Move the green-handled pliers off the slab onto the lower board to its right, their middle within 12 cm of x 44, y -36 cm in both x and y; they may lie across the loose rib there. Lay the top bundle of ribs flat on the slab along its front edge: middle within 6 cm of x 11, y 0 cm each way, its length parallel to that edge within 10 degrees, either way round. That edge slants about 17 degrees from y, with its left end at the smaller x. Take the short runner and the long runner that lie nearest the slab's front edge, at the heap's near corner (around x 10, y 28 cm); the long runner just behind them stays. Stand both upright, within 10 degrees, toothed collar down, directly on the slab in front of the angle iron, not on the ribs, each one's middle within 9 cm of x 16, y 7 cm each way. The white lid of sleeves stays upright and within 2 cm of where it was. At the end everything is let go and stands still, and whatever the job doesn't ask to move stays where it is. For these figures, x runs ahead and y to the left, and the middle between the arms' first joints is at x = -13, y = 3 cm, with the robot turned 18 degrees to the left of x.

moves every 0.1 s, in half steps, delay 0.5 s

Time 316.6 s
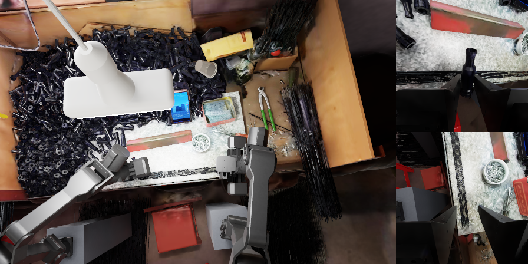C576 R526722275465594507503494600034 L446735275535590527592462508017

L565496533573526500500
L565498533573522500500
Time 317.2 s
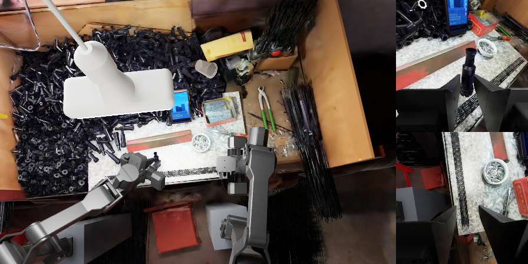C576 R526722275465594507503494600034 L465734285554555563583478448017

L509534505506500499500
L503522501
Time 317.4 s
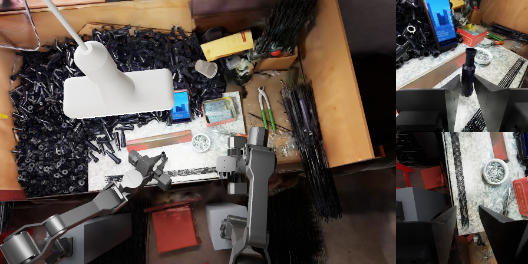C576 R526722275465594507503494600034 L471734288559539570578491439017

L503508501
hold
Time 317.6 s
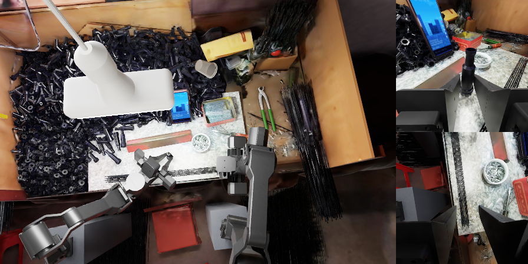C576 R526722275465594507503494600034 L474737289562530573577499436017

hold
hold
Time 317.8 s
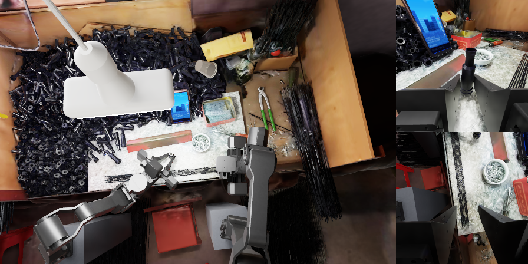C576 R526722275465594507503494600034 L475742290562529573577499436017

L501494502
hold
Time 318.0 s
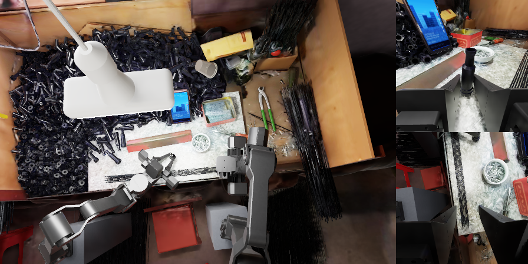C576 R526722275465594507503494600034 L475743290561529573577499436017

hold
L500498500500500500514
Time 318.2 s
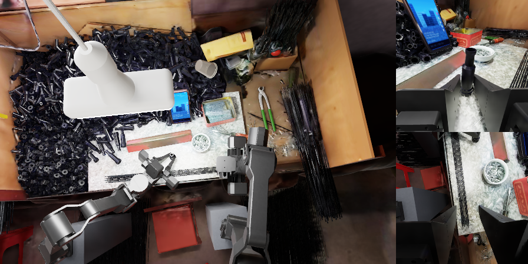C576 R526722275465594507503494600034 L475743290561529573577499436017

L500498500500500500513
L500500500500500500508
hold
L489492487
L479486475
L459480462492498502500
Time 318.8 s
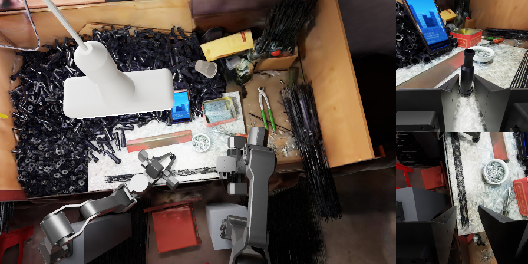C576 R526722275465594507503494600034 L475743290561529573577499436033

L446472457486494503500
L424474472466484503500
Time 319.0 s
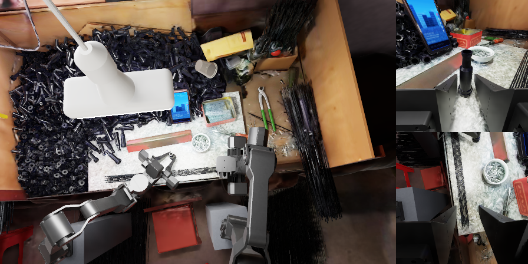C576 R526722275465594507503494600034 L475743290561529573577499436029

L412480487448476507500
L401478497435472509500
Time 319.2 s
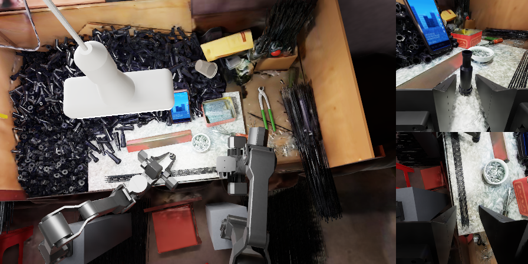C576 R526722275465594507503494600034 L473741288561529573577500436029

L396482493431470509500
L399482493434466506500
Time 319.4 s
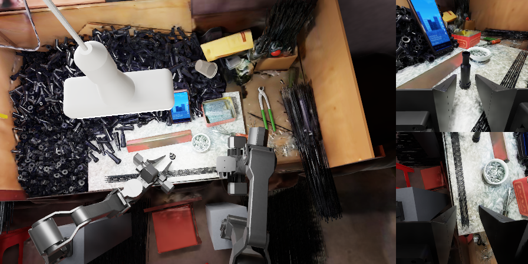C576 R526722275465594507503494600034 L468738283560532573578498437029

L403488492436462505500
L407492492436458502500
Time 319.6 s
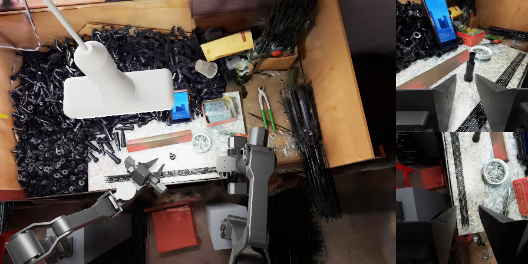C576 R526722275465594507503494600034 L459736282553546572583490446029

L410496493438456501500
L414502493440452500500
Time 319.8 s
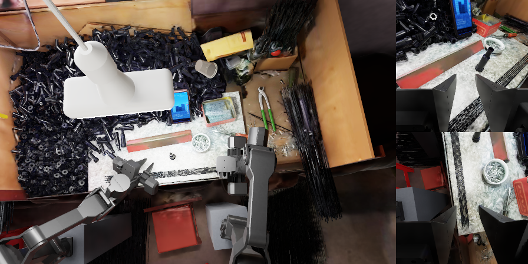C576 R526722275465594507503494600034 L449734282544564564589481458029

L419506493442450499500
L420510492445448500500
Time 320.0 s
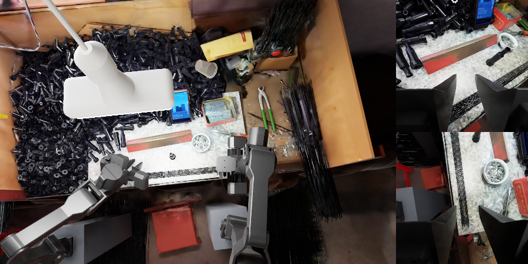C576 R526722275465594507503494600034 L439733281534577553594476476029

L420508492446448499500
L421510498446446499500
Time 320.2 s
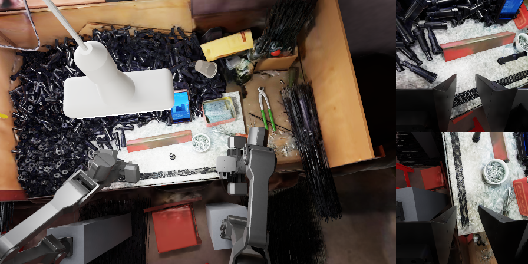C576 R526722275465594507503494600034 L429732280526588540596473497029

L422514504445446498500
L435520518456452497500
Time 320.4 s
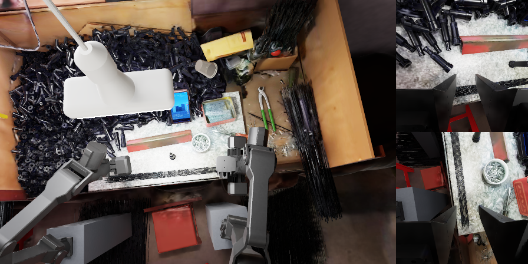C576 R526722275465594507503494600034 L421733279520594526595475519029

L448524525465458497500
L467520523477472498500
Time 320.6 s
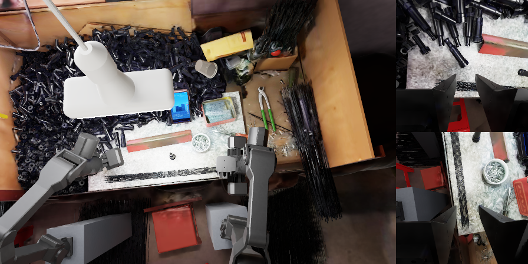C576 R526722275465594507503494600034 L413734278516598512590481540029

L478514515484482499500
L492508506494492501500
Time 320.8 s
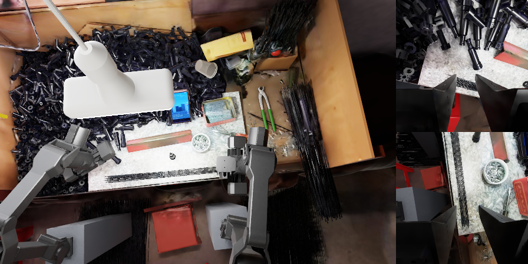C576 R526722275465594507503494600034 L405735277515599496580490559029

L496504502
hold
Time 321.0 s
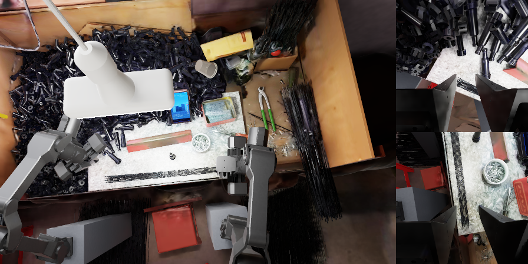C576 R526722275465594507503494600034 L399737280518598487570497571029

hold
hold
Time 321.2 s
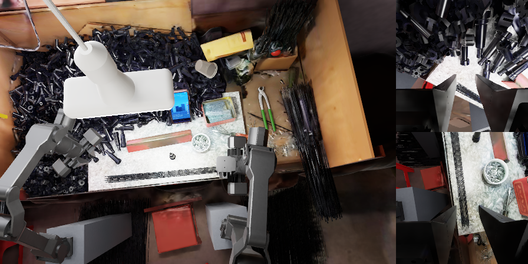C576 R526722275465594507503494600034 L397739281519596482565502576029

L500520500
L501540502500502500500
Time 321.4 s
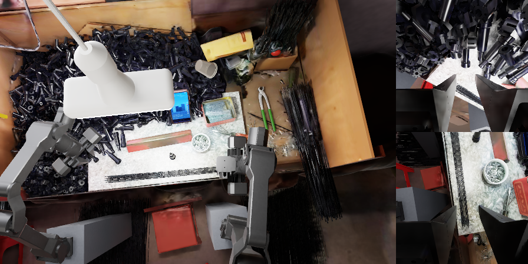C576 R526722275465594507503494600034 L397739281519596482564502577029

L503548501
L501546502
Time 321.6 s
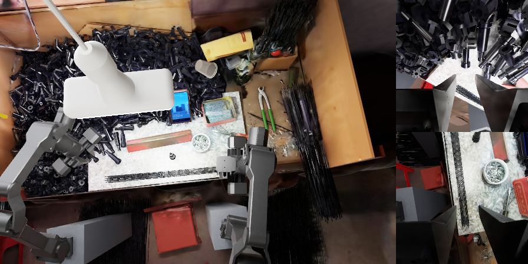C576 R526722275465594507503494600034 L397739281519596482564502577029

L501540502
L500536500
L500518500
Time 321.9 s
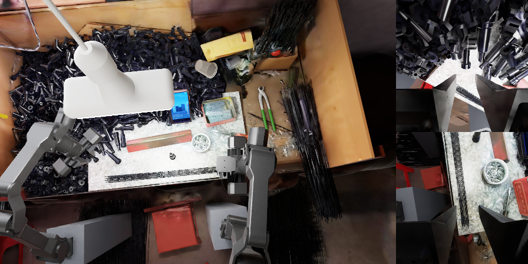C576 R526722275465594507503494600034 L397743281519596482564502577029

L500506500
hold
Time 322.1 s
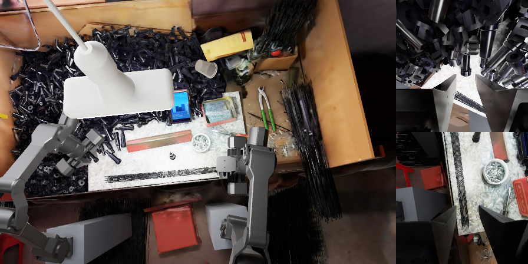C576 R526722275465594507503494600034 L397747281519596482564502577029

hold
hold
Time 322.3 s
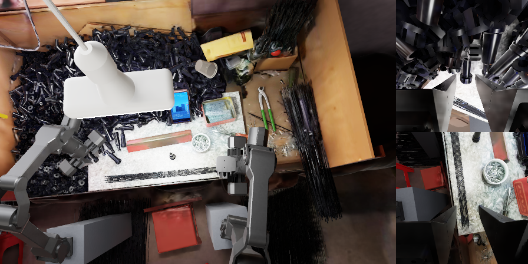C576 R526722275465594507503494600034 L397751282519596482564502577029

hold
L500502500500500500495
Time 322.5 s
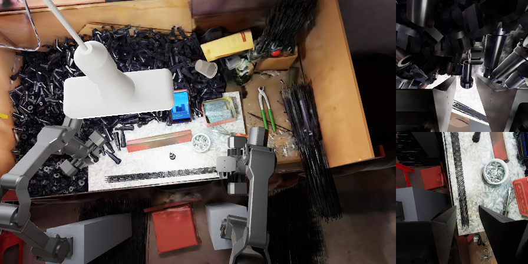C576 R526722275465594507503494600034 L397752282519596482564502577029

L500502500500500500495
L499500498498500501492
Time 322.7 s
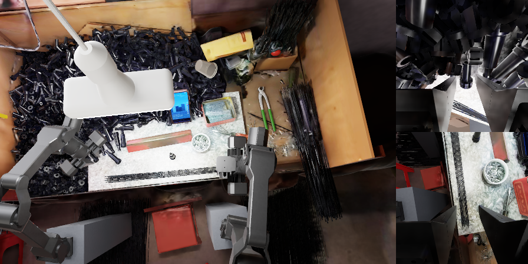C576 R526722275465594507503494600034 L397752282519596482564502577029

L499500498498502501492
L500500500500502500492
L500500500500500500493
L500500500500500500495
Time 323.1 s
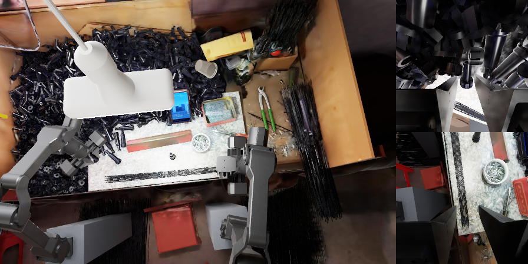C576 R526722275465594507503494600034 L397752282519596482564502577022

L501502497500500500494
L500500500500500500495
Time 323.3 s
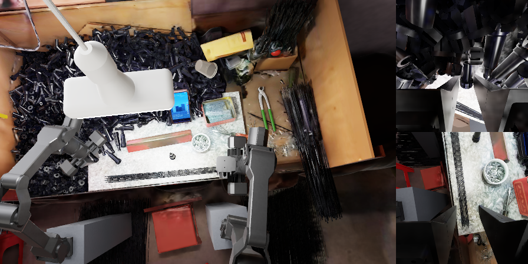C576 R526722275465594507503494600034 L397752282519596481564502576017

L500500500500500500495
L502482499500500500506
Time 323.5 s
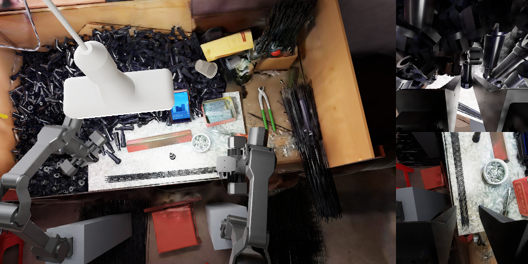C576 R526722275465594507503494600034 L397752282519596481565502576016

L505462496
L514440497507508501500
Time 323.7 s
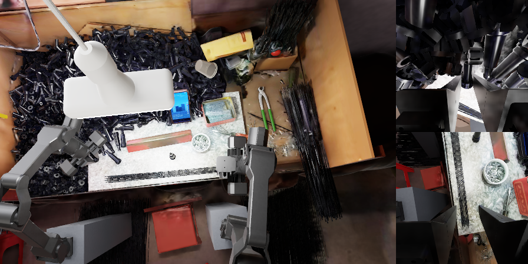C576 R526722275465594507503494600034 L397752282519596481565502576015

L523430493514514502500
L544440499530534503500
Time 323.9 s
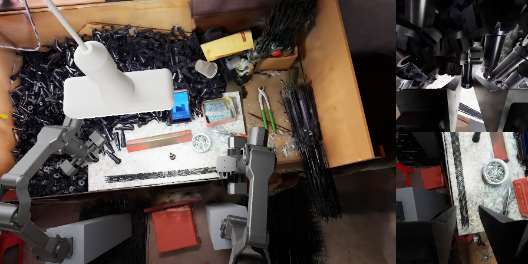C576 R526722275465594507503494600034 L397752282519596481565502576015

L558456505543548506500
L569474509551554509500
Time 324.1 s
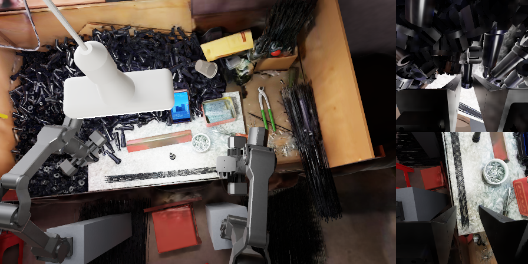C576 R526722275465594507503494600034 L397749281519596481565502576015

L573484509555554509500
L576490510557554508500
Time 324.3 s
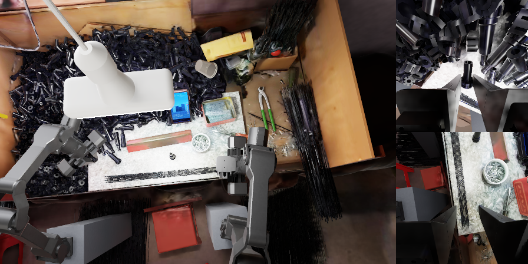C576 R526722275465594507503494600034 L400742281517597484568500573015

L580490510557554508500
L583494511559550507500
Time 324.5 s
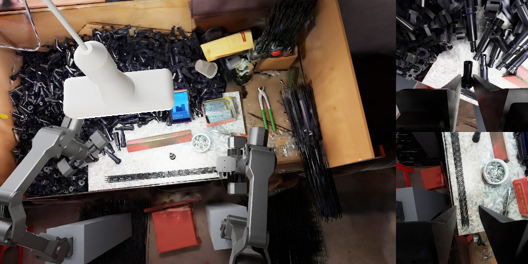C576 R526722275465594507503494600034 L405738281514599495580492560015

L585496510561548506500
L591500509563546505500
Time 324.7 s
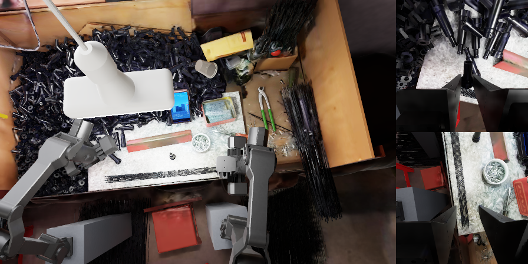C576 R526722275465594507503494600034 L412736283512599511590485542015

L596502511564544504500
L600510509563540503500
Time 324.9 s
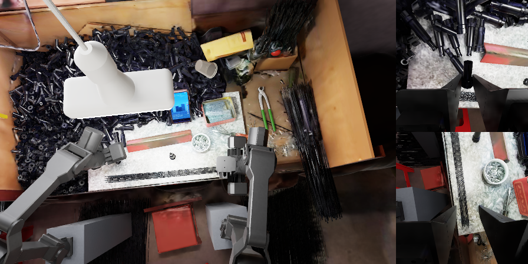C576 R526722275465594507503494600034 L420735284513595528596481520015

L602516508563536503500
L586524507553526499500
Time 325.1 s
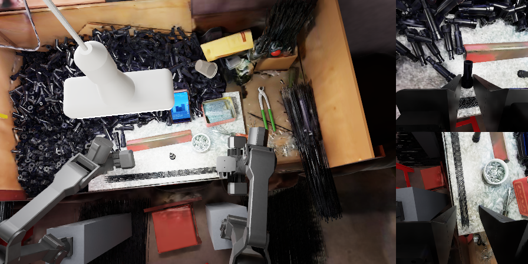C576 R526722275465594507503494600034 L429735286518588544598481499015

L569530504541520498500
L539540503524510499500
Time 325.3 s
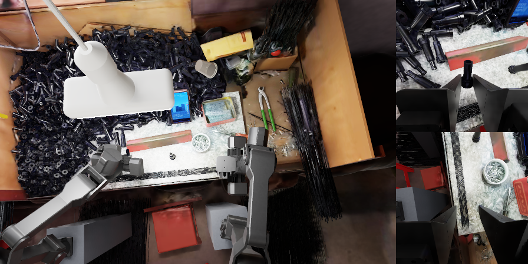C576 R526722275465594507503494600034 L439735287525577559597485479015

L525546501513504500500
L512536501
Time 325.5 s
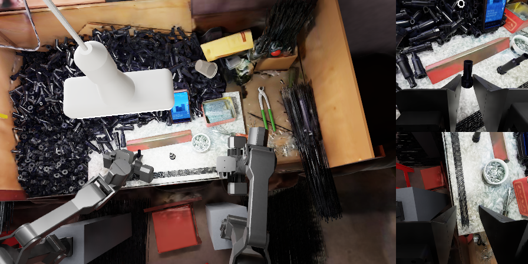C576 R526722275465594507503494600034 L449737288533563570593492464015

L503524501
L500510500
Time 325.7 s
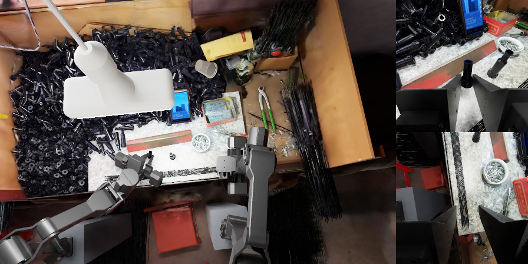C576 R526722275465594507503494600034 L456740289539551576590497456015

hold
hold
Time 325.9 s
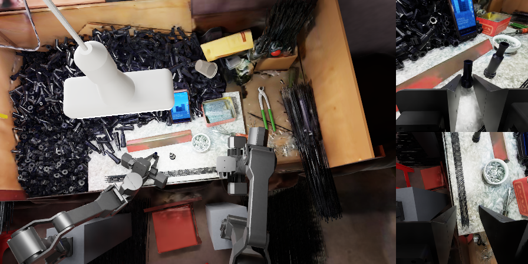C576 R526722275465594507503494600034 L459745289541548578589500454015

hold
L503498501501502497526
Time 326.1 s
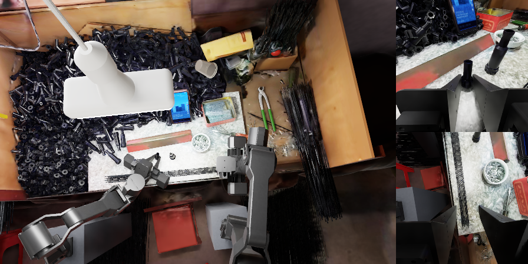C576 R526722275465594507503494600034 L459747289541547578589500454015

L503498501499502498526
L500498500500500500516
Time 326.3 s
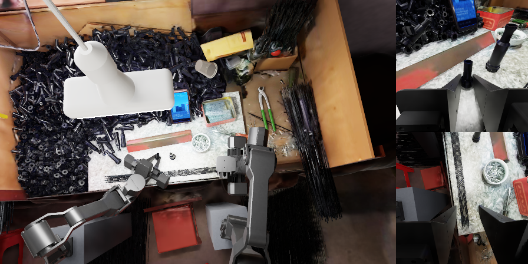C576 R526722275465594507503494600034 L459748289541547578589500454015

hold
L494488487
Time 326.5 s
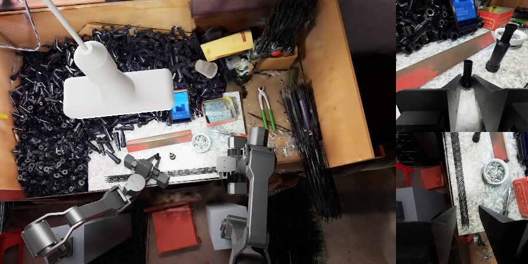C576 R526722275465594507503494600034 L459748289541547578589500454015

L485480474
L474458451498502501500
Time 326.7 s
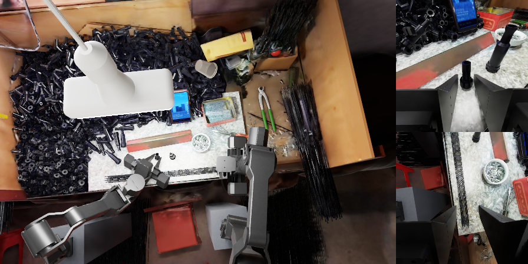C576 R526722275465594507503494600034 L459748289541547578589499454043

L465440437495502503500
L464428435491504504500
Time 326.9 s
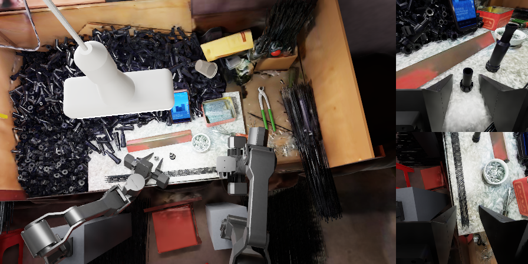C576 R526722275465594507503494600034 L459748289541547578589500454040

L468424442489504505500
L475442459491504504500
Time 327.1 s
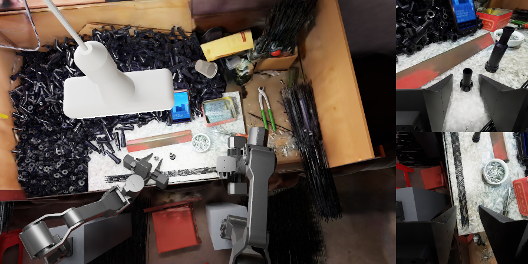C576 R526722275465594507503494600034 L458746287541547578588500453040

L484464472495502503500
L496484487
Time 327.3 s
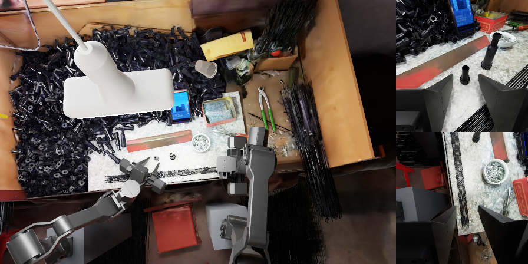C576 R526722275465594507503494600034 L455739281542548577588500452040

L500494496
hold
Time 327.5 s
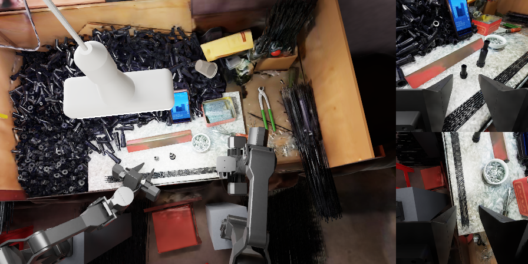C576 R526722275465594507503494600034 L452732275542551575587500451040

hold
hold
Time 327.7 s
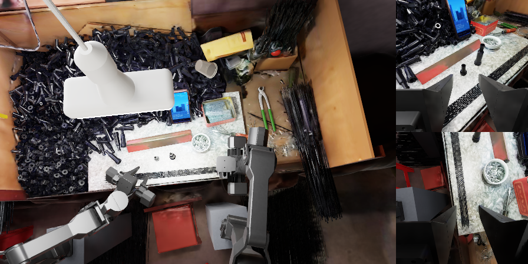C576 R526722275465594507503494600034 L450728272542553574587500451040

hold
hold
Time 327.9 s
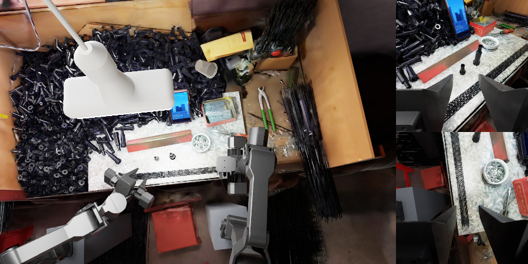C576 R526722275465594507503494600034 L450727271542553573587500450040

hold
hold
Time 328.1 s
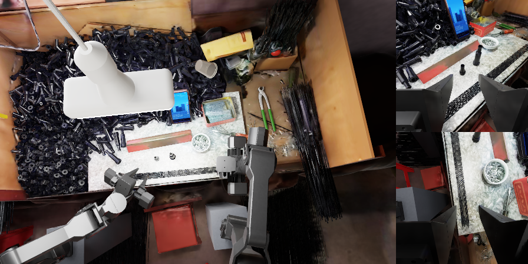C576 R526722275465594507503494600034 L450727271542553574587500451040

hold
hold
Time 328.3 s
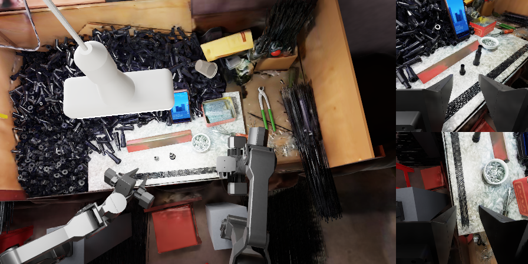C576 R526722275465594507503494600034 L450727271542553574587500451040

hold
hold
